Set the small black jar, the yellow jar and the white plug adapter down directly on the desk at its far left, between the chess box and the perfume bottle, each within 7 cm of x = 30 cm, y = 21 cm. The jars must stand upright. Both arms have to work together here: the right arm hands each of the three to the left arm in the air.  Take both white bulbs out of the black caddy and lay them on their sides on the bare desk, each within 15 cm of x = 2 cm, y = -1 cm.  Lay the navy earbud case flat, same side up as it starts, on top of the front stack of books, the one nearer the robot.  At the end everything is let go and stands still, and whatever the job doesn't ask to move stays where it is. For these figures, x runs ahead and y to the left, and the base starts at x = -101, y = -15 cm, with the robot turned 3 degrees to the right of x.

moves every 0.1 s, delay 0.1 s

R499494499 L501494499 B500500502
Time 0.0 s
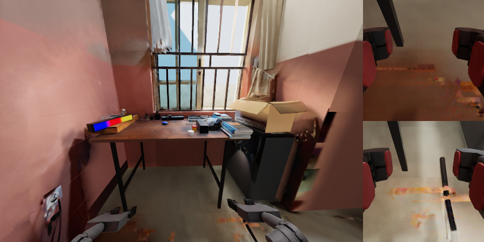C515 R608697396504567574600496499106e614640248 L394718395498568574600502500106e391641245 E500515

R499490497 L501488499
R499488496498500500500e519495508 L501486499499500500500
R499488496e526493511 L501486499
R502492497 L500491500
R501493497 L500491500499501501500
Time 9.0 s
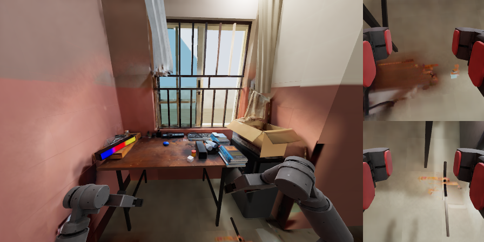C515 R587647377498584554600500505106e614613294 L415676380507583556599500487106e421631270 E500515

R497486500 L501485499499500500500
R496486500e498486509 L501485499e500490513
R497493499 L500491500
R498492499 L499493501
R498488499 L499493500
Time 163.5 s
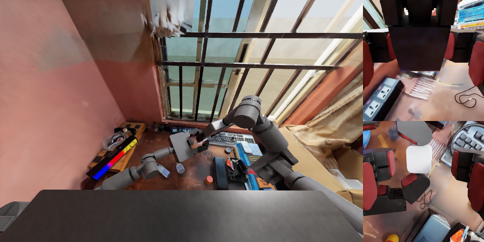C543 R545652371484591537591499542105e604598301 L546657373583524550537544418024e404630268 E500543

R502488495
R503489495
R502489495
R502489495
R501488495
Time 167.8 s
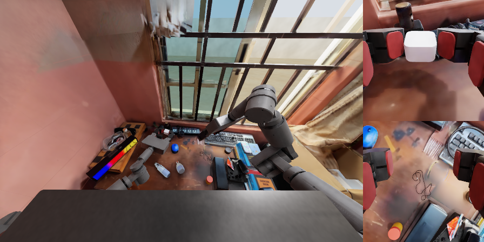C543 R547641366484591537591499542106e602593304 L465681412524537590594514469024e405634252 E500543

L445514524498484497490e499495520
L448508523499484497490e500494520
L451504519500485497490e500494518
L456499517502487497490e500495515
L465497513502490497490e500496511
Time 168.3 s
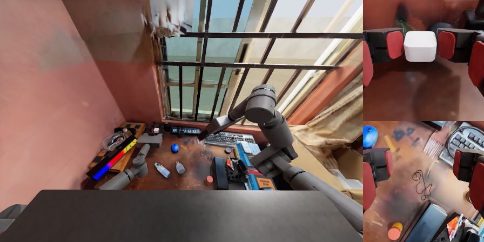C543 R547641366484591537591499542106e602593304 L437687423500539592600507497024e405632262 E500543

L474497509501493498490e499497509
L485497506501496499490e500498506
L494499503e500499503
hold
hold
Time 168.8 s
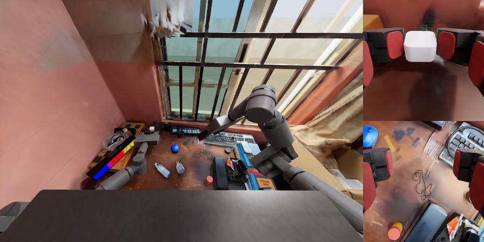C543 R547641366484591537591499542106e602593304 L428687426492538592600505506024e405631265 E500543

hold
hold
L499503499500498500490
L498507498500496500490
L497509499500495500490
L497510500500495500490
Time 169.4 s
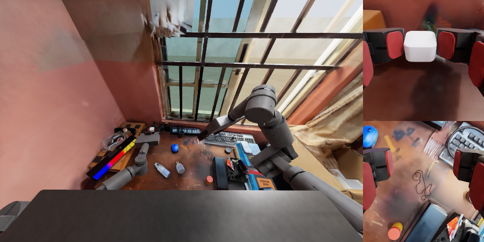C543 R547641366484591537591499542106e602593304 L427689426489538592599504510024e406630267 E500543

L497507505e497493517
L498507509e492492520
L496505510
L498502509
L499501502500500501517
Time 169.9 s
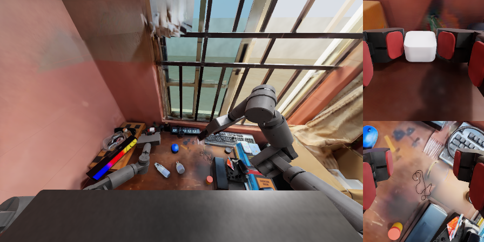C543 R547641366484591537591499542106e602593304 L426693429486538591599504514024e407627273 E500543

L500497498500500500517
L500496494500500500533
L501496491500500500519e492504494
L500497489500500500524e490504494
L500497490500500500531
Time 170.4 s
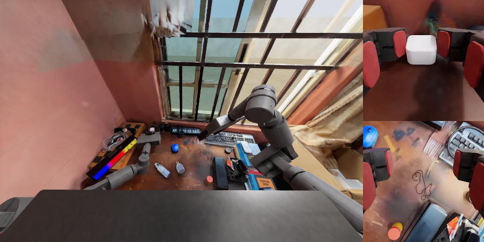C543 R547641366484591537591499542106e602593304 L426690427486537592599504514052e405628272 E500543

L500497491500500500516
L501498492500500500521
L501496491
L501493491499500500507
L501492491499500500505e493503495
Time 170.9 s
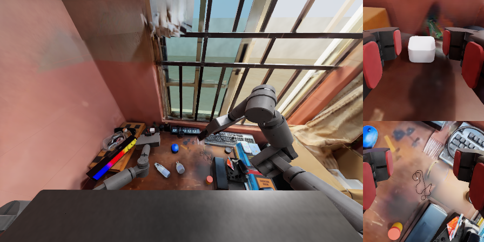C543 R547641366484591537591499542106e602593304 L427688423486537592599504513080e403630268 E500543

L501493490e492502496
L500493490500500500510
L500492490500500500505
L501492491
L501492491500500501509
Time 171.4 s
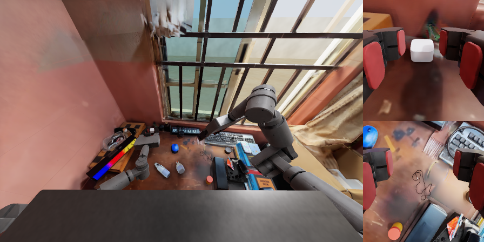C543 R547641366484591537591499542106e602593304 L427683418486537592599504513072e401632264 E500543

L501492490500500500537
L501492491500500500528
L501493490500500500509e495501497
L501493491e494501498
L501495495
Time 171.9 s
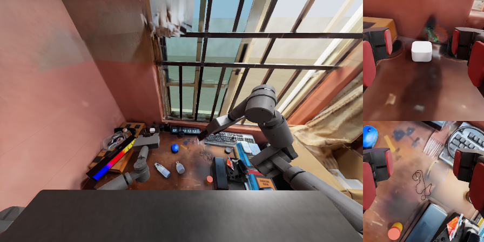C543 R547641366484591537591499542106e602593304 L428678413486537592599504513106e399633260 E500543

hold
hold
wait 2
R502501502500502501500e501500500
R506503505498507502500e501501500
R513506508496514503500e499500500
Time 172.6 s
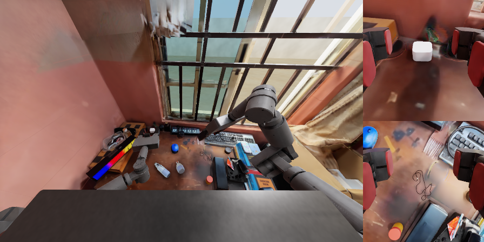C543 R547641366484591537592500540106e602593304 L428677413486537592599504513106e399633259 E500543

R519510511495521504500e500501500
R526514513493527505500e500501499
R531517513492531506500e500502499
R534520511492534506500e500502499
R538524508491537506500e500502499
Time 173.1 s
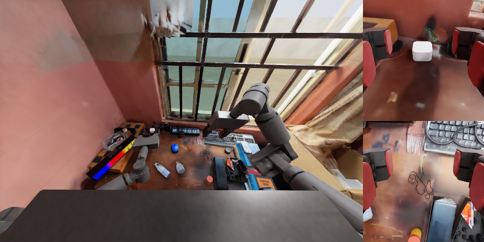C543 R560648372491594532599511493106e602594303 L428677413486537592599504513106e399633259 E500543

R541526505491538505500e500502499
R542528500491539503500e500502499
R541528496491538502500e500501500
R540528492492537501500e500502499
R537527489493535500500e500502499
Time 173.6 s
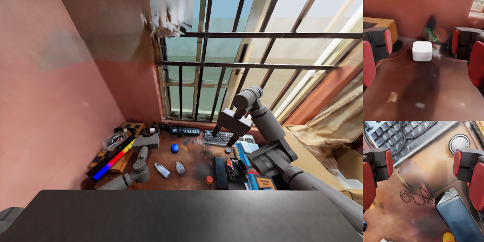C543 R582663372503598518569511428106e602595303 L428677413486537592599504513106e399633259 E500543

R532524488493531499500e499502499
R528521486494526499500e499501500
R523517486496521499500e501503498
R517513490497516499500e500501499
R509507494498509499500e499499501
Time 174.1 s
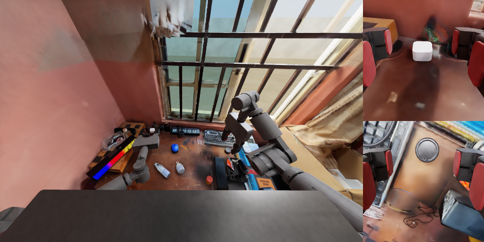C543 R597674366509599505526502403106e602596303 L428677413486537592599504513106e399633259 E500543

R503502498499503499500e499499501
hold
hold
hold
hold
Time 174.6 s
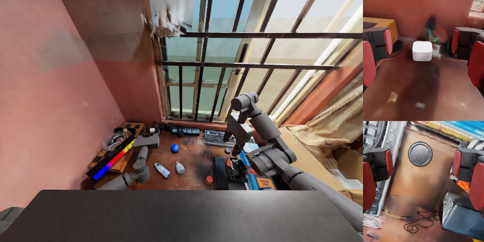C543 R598675364510599502520500402106e602596302 L428677413486537592599504513106e399633259 E500543

R500500499500501500500e501500500
R499500499501505501500e501501499
R498500499501510502500e501503498
R497501499502515503500e502503498
R497501499503518503500e503505497
R497501498502521504500e503505497
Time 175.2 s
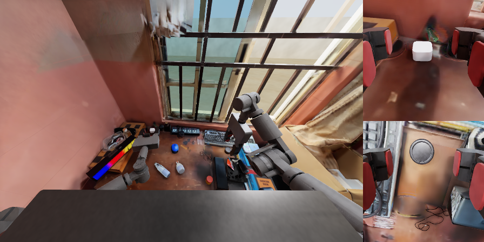C543 R597675365508600504503503400106e603597302 L428677413486537592599504513106e399633259 E500543

R496501498502523504500e503505497
R496500498502525504500e504506496
R496500497502526505500e504507495
R497500497502526505500e504508495
R498500498502525505500e504507495
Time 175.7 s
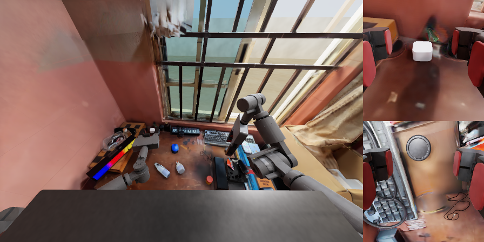C543 R595675364502600506459506409106e604600300 L428677413486537592599504513106e399633259 E500543

R498500498501522504500e503506495
R498500498501520504500e503505496
R498499498501516503500e503505496
R499500498500512502500e502503498
R500500499500507502500e501501499
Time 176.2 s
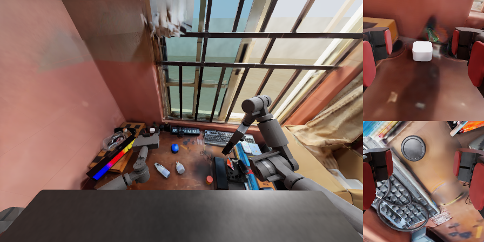C543 R594675363497600509428504430106e606603298 L428677413486537592599504513106e399633259 E500543

R500500500500503501500e501501499
hold
hold
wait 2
R501505499
R501510499
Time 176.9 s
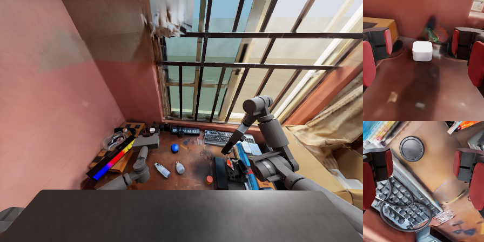C543 R594676363496600509425503434106e606604297 L428677413486537592599504513106e399633259 E500543

R501509499
R500508500
R500509500
R501509500
R501506500
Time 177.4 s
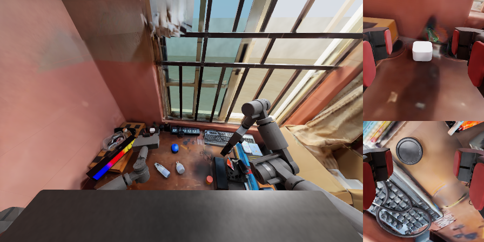C543 R594680362496600508425502434106e607606296 L428677413486537592599504513106e399633259 E500543

R500505500
R500506500
R501506500
R500505500
R500505500
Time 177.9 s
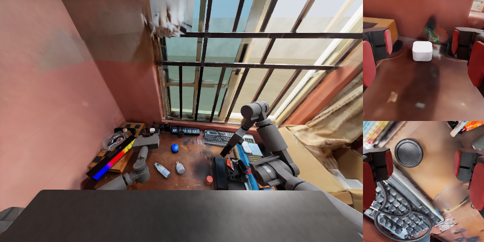C543 R594683362496600508425502434106e607607294 L428677413486537592599504513106e399633259 E500543

R500503500
R500502500
R500503500
R500504500
R500504500
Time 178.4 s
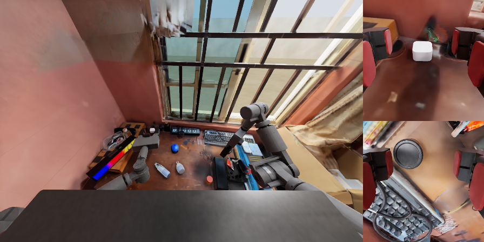C543 R594685362496600508425502434106e607608294 L428677413486537592599504513106e399633259 E500543

R500504500
R500504500
R500502500
R500502500
R500503500
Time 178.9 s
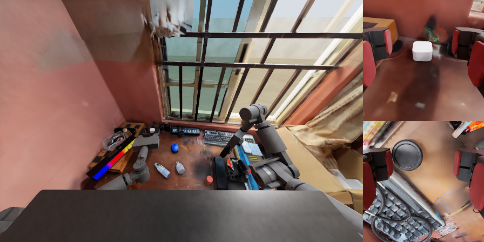C543 R594687362496600508425502434106e607609293 L428677413486537592599504513106e399633259 E500543

R500504500
R501504500
R500503500
hold
hold
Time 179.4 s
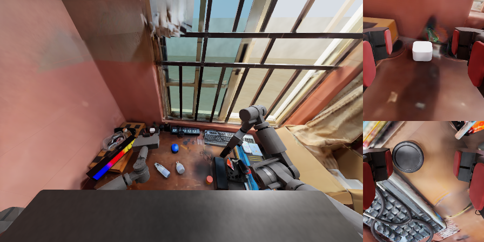C543 R595689362496600509425503434106e607609292 L428677413486537592599504513106e399633259 E500543

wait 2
R498500499
R497500498
R496501498500505500500
R496502498500510500500
R495503498500514500500
R494503499500517500500
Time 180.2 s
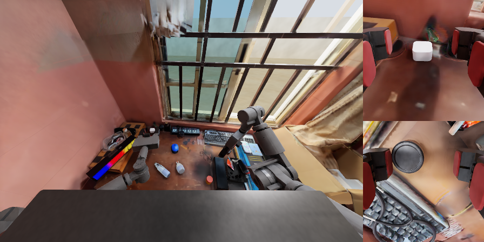C543 R593689362497600509419503441106e605610292 L428677413486537592599504513106e399633259 E500543

R493503499499519501500
R493502499499519503500
R492502499499518502500
R492502499499517500500
R494502499500511500500e499500499
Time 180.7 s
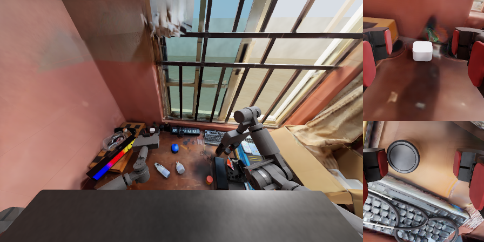C543 R590690363498599510404501471106e600611292 L428677413486537592599504513106e399633259 E500543

R495502499500509500500e503500499
R495502499500509500500
R494501499499510500500
R495501499499508500500
R495501499500505501500
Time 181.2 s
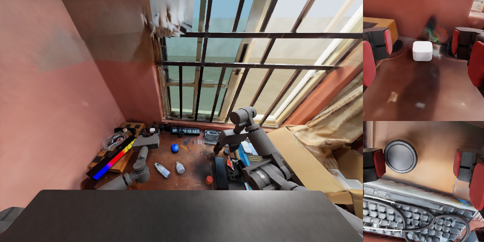C543 R587690363500599510401501488106e598610292 L428677413486537592599504513106e399633259 E500543

R495501500500504501500
R495501499500504500500
R495500499500504500500e505498502
R495501499499504500500e507497502
R497501499499503500500
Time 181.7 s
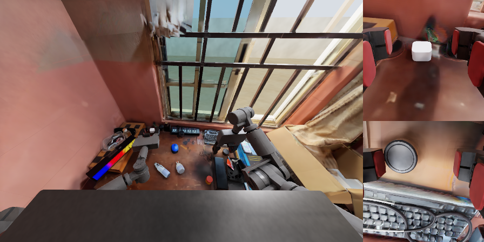C543 R585690363501599510400501495106e598610292 L428677413486537592599504513106e399633259 E500543

R496500499
R496501498
R495501498
R495501499
R496501499e506499501
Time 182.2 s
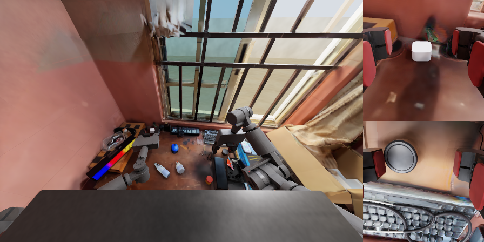C543 R584690363501600510400501496106e598609293 L428677413486537592599504513106e399633259 E500543

R497501499e508499501
R496501498
R496500499
R498501499
R498501499
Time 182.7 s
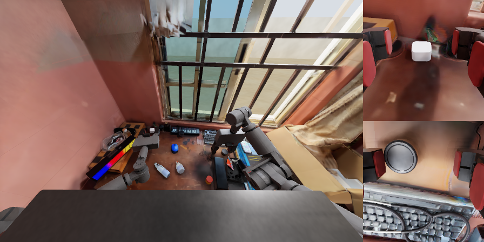C543 R583690363501600510400502497106e599609293 L428677412486537592599504513106e399633259 E500543

R498500499
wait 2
R499501499
hold
R499501499
R499501499
R499501499
hold
R499501499
R502501498499502501500
R505501497498503501500
R507501497497503500500
R507501497497504500500
R504501497498503500500
